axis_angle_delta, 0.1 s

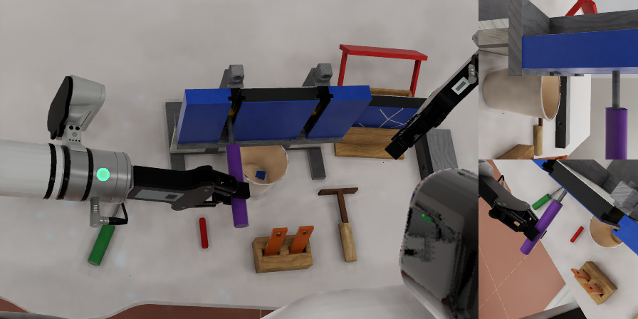R 290 -136 221, -37 46 -81, 59 -55 -59, 34. L 250 57 156, 1 -94 -33, 1 -33 94, 17. Camera -2 201 860, 38 -20 -90, -8 -98 18

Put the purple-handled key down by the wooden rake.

right position: -1.8 1.7 -0.9; rotation: 0.59 0.41 -0.70 9.4; gripper: 3.4
left position: 0.1 -0.3 0.1; rotation: -0.99 0.00 0.11 4.4; gripper: 0.0
